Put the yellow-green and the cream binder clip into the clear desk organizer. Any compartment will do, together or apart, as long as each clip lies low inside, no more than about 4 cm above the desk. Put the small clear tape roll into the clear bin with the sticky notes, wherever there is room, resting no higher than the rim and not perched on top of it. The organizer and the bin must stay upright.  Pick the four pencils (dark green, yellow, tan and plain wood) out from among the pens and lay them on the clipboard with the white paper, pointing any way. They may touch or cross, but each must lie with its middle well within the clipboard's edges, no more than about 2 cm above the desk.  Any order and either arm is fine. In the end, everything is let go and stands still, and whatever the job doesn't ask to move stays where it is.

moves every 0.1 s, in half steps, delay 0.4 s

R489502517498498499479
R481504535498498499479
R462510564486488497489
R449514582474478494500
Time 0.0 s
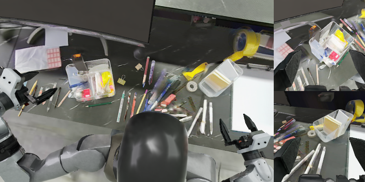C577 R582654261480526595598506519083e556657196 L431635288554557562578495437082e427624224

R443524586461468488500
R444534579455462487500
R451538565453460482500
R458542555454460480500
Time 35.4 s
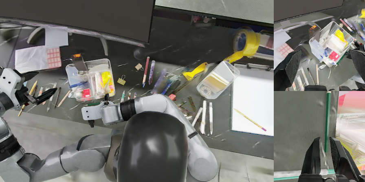C577 R466688277470589535485460590015e515628266 L431635288554557562578495438082e427624224

R504504502
R504504502
R504506502
R504504502
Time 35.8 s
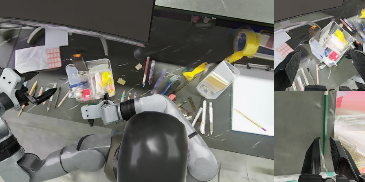C577 R465688278469588535486459590015e515628265 L431635288554557562578495438082e427624224

R504504502
R504506502
R505506498
R505506494
R506506487
R509506482
R509506478
R509506473493500497500
R507506472488502497500
R506506470482504496500
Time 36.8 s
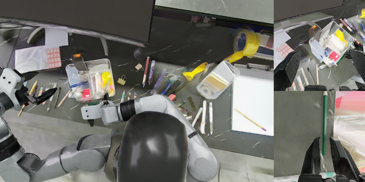C577 R465688278468587537486457589015e515628265 L431635288554557562578495438082e427624224

R506508470478508494500
R504508469474512494500
R505508471470514494500
R504508469467512495500
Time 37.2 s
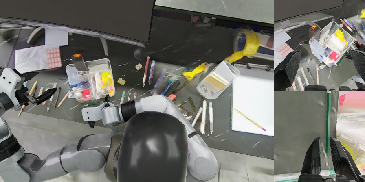C577 R466688276470588537488458590015e515629265 L431635288554557562578495438082e427624224

R504506473476508495500
R505506471478508496500
R503508470475508497500
R502508472475508497500
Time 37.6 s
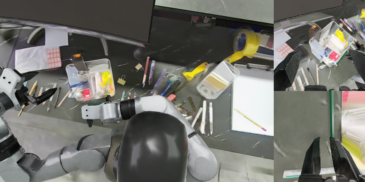C577 R466688274474592528495469595015e515629265 L431635288554557562578495438082e427624224

R503506475477508498500
R503506470477506498500
R502506472480502499500
R503506479487500498500
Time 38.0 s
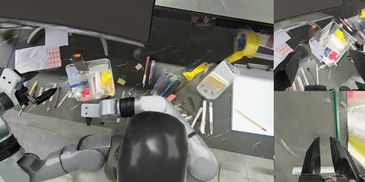C577 R467689272476595519502481598015e514629265 L431635288554557562578495438082e427624224

R502506479492498498500
R502506481493498497500
R502504483493498497500
R503504484495498497500
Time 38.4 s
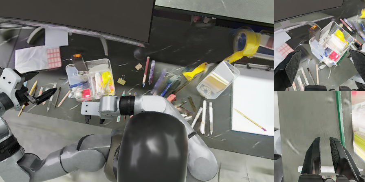C577 R467689270477597512506489599015e514629265 L431635288554557562578495438082e427624224

R503504486
R502504483496496500500
R502506481494496499500
R500506482494496499500
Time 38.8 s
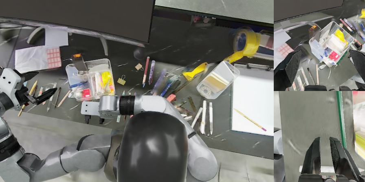C577 R467689270477597511507491599015e514629264 L431635288554557562578495438082e427624224

R502506483495496497500
R502506483495496497500
R503504486495496497500
R503504488
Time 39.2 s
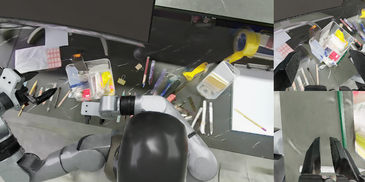C577 R467689270477597511507490599015e514629265 L431635288554557562578495438082e427624224

R503504488
R503504490
R503504490
R503504493
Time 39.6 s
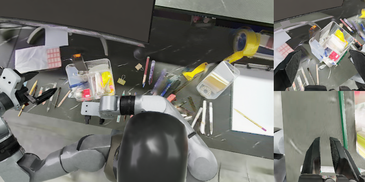C577 R467689269477597509506492599015e514629265 L431635288554557562578495438082e427624224

R503496493
R502486492
R499478497505494498500
R495472511512490499500
R493478523521482497500
R491484536529478496500
R492494543533478496500
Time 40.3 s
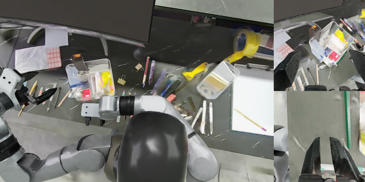C577 R467688268478597508505493600015e514628264 L431635288554557562578495438082e427624224

R492498543532478498500
R495504533525484499500
R497508525518490500500
R498512519511496501500
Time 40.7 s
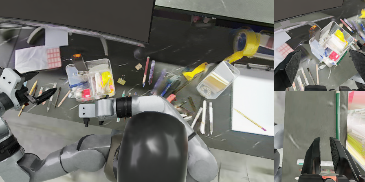C577 R466684271479596517494482598015e512624264 L431635288554557562578495438082e427624224

R497516516506498501500
R497514514
R498512517
R499506515
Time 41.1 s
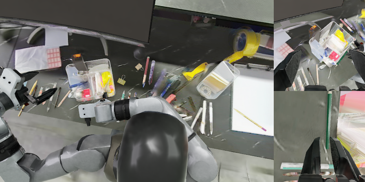C577 R466686275478594526486470594015e511624263 L431635288554557562578495438082e427624224

R498504513
R503504508
R503504508
R504504506
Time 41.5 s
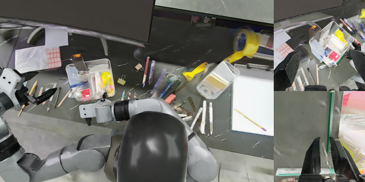C577 R465688276478594527485469594015e511625263 L431635288554557562578495438082e427624224

R504504506
R504504506
R504504506
R504504506
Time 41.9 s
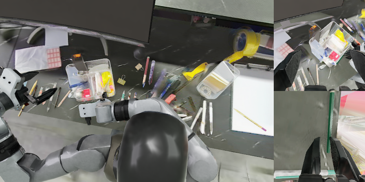C577 R465688277477593528485468594015e511625263 L431635288554557562578495438082e427624224

R505504504
R503496499
R501488494
R506478487497500505500
R509470486493498514500
R511474486489496528500
R508478484486494538500
R503484484484494546500
R498486486486492551500
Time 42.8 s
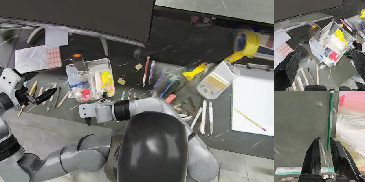C577 R466686277476593528486468594015e513625264 L431635288554557562578495438082e427624224

R497490496489494555500
R496490503492494554500
R494492508494494548500
R490494511497494543500
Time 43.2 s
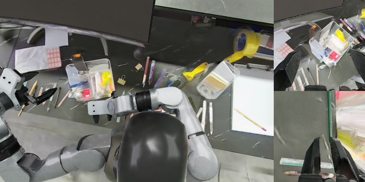C577 R470684275457588519493476597015e528629271 L431635288554557562578495438082e427624224

R489496513499494529500
R489498513502496519500
R492496512504498511500e505514494
R493492505504498506500e503512495
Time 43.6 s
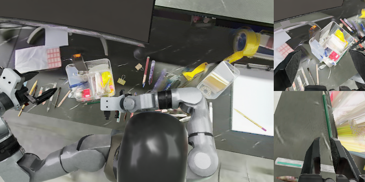C577 R471685276436576513500483599015e542636272 L431635288554557562578495438082e427624224

R495490506505500504500
R494488508505500503500
R494488504
R495488506
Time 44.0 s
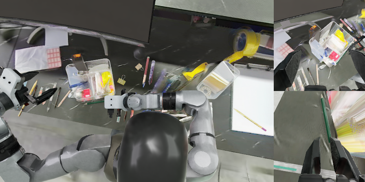C577 R471687277427568510500486599015e547640270 L431635288554557562578495438082e427624224

R494490504
R496492503
R498496499
R498496499
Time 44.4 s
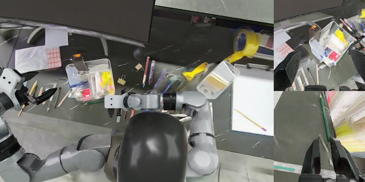C577 R471687278427567511500485599015e547640270 L431635288554557562578495438082e427624224

hold
hold
hold
hold
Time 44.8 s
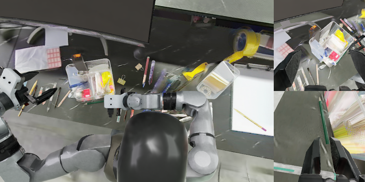C577 R470686278426567511500483599015e547640270 L431635288554557562578495438082e427624224

R495508502500496500500
R488514506500492500500
R491518509500494500500
R497518505
R501516503
R503516504
R502512501
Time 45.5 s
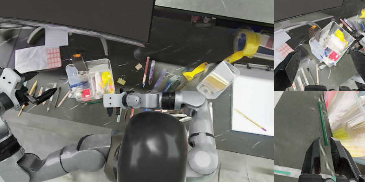C577 R469686279426566510499483599015e546640270 L431635288554557562578495438082e427624224

R502510501
R504508500
R504508500
R503508499
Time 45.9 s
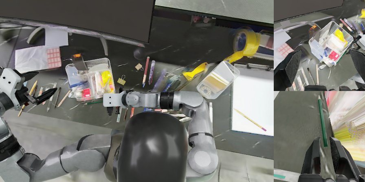C577 R468688280425566509497483599015e545641269 L431635288554557562578495438082e427624224

R504508497
R504508500
R505508498
R505508498
R505508498
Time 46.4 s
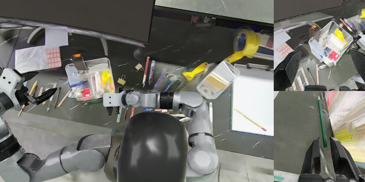C577 R468688280425565509497483599015e545641269 L431635288554557562578495438082e427624224

R504506497499500497485
R504506497499500497485
R504506500501500498495
R504506500501500498495
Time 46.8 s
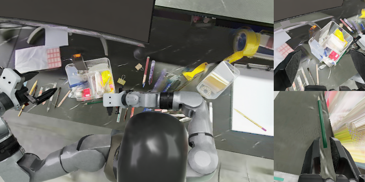C577 R468688280425565509497483598015e545641269 L431635288554557562578495438082e427624224

R504504500499500497495
R504504500
R504504500
R503504499
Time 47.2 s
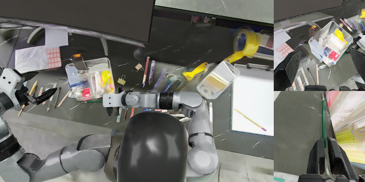C577 R468688280425565508496483599006e545641269 L431635288554557562578495438082e427624224

R504504502
R504504502
R502504501
R502504501
hold
R507494490 L496502500500500500460
R513486482 L493506501499498502460
R526468466 L488508501497496505460
R529450454 L487510500497494507476
R550428460493500510495 L481514498495492511488e504478487
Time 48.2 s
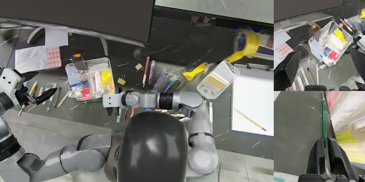C577 R468688280424565508496483598006e545642269 L431635288554557562578495438082e427624224

R568414471489500519495 L479518498496490513500e505476485
R584416492487502523495 L474520499497488512500
R582418495485502526495 L468520502498488513500
R589424510485506526495e600472426 L461532497494486513500
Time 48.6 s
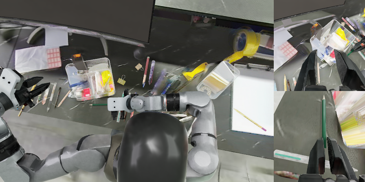C577 R475686275428569510497483599006e552639269 L429637288550560563580496440026e427624223

R590426517487506527495e588474416 L452542494493486514500
R597428529493510528495 L451546492492486512500
R604428542499514529495 L449546491493488510500
R611434545500520527495 L450546489489488508500
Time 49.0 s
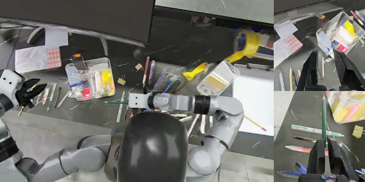C577 R494675276424565509505492600006e571632261 L424640288541565564584501445024e427621222

R611436547503522526495 L450548489489488508500e498494508
R614438549506528525495 L452548488485488508500e497490512
R620442551508532524495 L454546489483488507500
R627446550512538521495 L454544489483486507500
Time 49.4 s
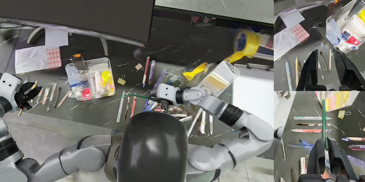C577 R515667280418557512516503599006e584626245 L416648287532570564587504451024e427622222

R630448552514542518495 L450546485481484511500
R634452549518548513495 L449546482480484513500
R637454547520550510495e502498472 L449544482482484514500
R645460541522554504495e501502474 L451542483487486514500
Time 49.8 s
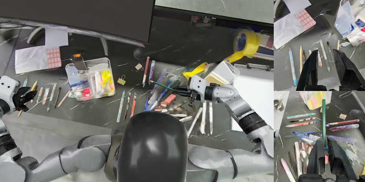C577 R537661287416548526533508594006e587620234 L408656286524577559590504458024e427621224

R648460543524556501495 L451540483490486515500
R649460541525558494495 L452538484492488516500
R654472530520562490495 L454536484494488517500
R651492513514564485495 L459536484494488517500
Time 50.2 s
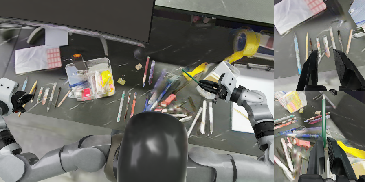C577 R560659292425543550558508581006e588619229 L400663283513584553594507466024e426622227

R650502502510564478495 L462534486495490515500
R640524481500560473495 L465534485493490514500
R632540466492558471495 L467534486494490513500
R608560448482552473495 L473532487494490513500
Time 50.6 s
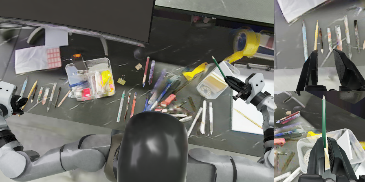C577 R585658297448541575582501557006e588620227 L392669281502586551595514473024e426624228

R592570438475550474495 L478532490493490510500
R565568440475544479495 L485530490492492507500
R546562447477542484495 L488528492493492505500
R529544463486536489495 L490522493494496504500
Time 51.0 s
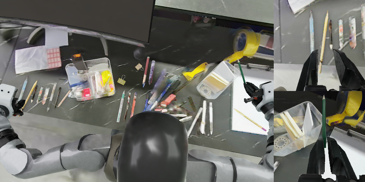C577 R607667293483551584596491525006e588621225 L386675280492586550595522478024e426626230

R521528479491532491495 L492518494
R518518491498522495495 L493516492
R515518496502512496495 L497512496
R515506501504506495495e500520491 L497508496
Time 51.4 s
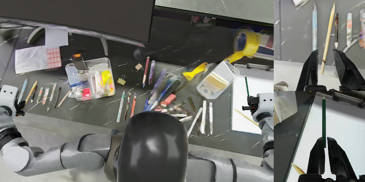C577 R617681282510565575599483502006e588621223 L384679280486587547595525482024e426628231

R517494502503504493495e500510491 L497506496
R513494500501502494495 L497504496
R511494501 L501502498
R509494500
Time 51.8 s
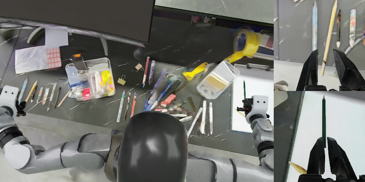C577 R617687281518567572598483492006e588622223 L383681279486587546595525483024e426629232

R510494498
R510494498
R507494499
R504494502
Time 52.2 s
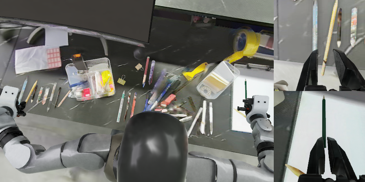C577 R618687281520567572598481490006e588624222 L383682279485588546595525483024e426630232

R503494504
R503494504
R501496503
R501496503
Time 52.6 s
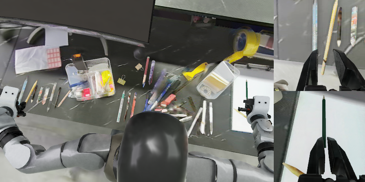C577 R619687280521566572597480490006e588624221 L383682279485588546595525483024e426630232

R501496503
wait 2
R499498502500500500515 L501504489499498497490
R499500502500500500515 L501508480499498493490
R499500502500500500511 L500514487501498494495
L497518492
L495526493
L494530495
L495528493
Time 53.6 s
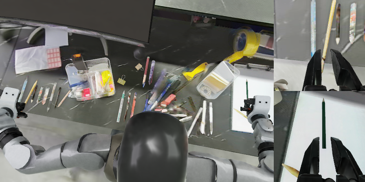C577 R619686281521566572597480490018e588623222 L383682278487588545596524482015e426630232

L496528489
L497520492
L498516495
L499510493
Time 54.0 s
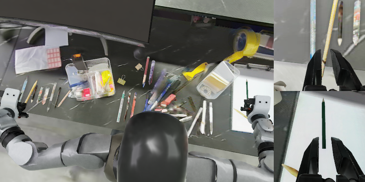C577 R619686281521566572597480490019e588623222 L382686278487588546596523483015e426632234

L501508494
L502508492
L502508492
L501508494
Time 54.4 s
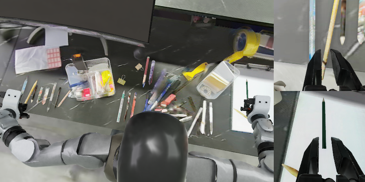C577 R619686281521566572597480490019e588624222 L382688278487588546596523483015e427634235

L502508492
L502508492
L501506494
L502508492
L502508492496498498486
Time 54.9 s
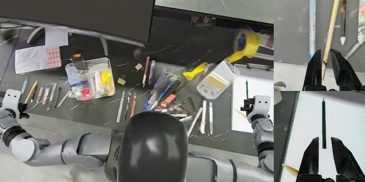C577 R619686281521566572597480490019e588624222 L381688278487588546596523483015e427634236

L501506494498498499486
L501506494499498497494
L503506495499500497494
L503506495499500497494
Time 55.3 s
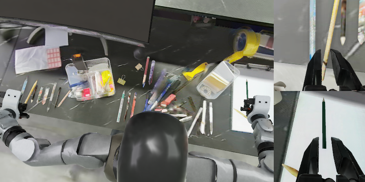C577 R619686281521566572597480490019e588624222 L381688278487588546596524483011e427634236

L503506495
L503506495
L503504495
L503506495
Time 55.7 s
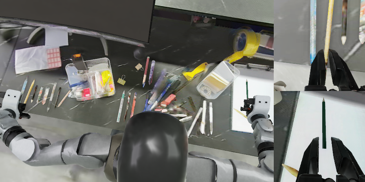C577 R619686281521566572597480490019e588624222 L381688278486588546596524483007e427635236

L503506495
L503506495
L503504495
L503506495
R501496498 L504496495
R500494500 L507486495
R500486500 L522454500502510496494
R501480498 L539424517510526494494
R500480500501496503500 L568400548525544490495
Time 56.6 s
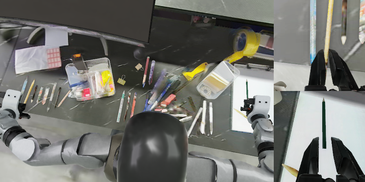C577 R619686281521566572597480490019e588623222 L381688278487588546596524483007e427634235

R499486502500492504500 L587392573537556487495
R499488502500486504500 L605400577544558483495
R502486501501482503500 L609410573545556482495
R497484505501476503500 L615418569545554480495
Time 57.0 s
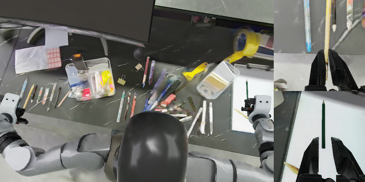C577 R619684280521566572597479492019e588622221 L385683273492590542595520475006e426629230

R493478510501472503500 L617422566544554479495
R489472514499470502500 L622426564541552475495
R483466516498466504500 L626428561540552473495
R473460523497464505500 L631432555536552471495
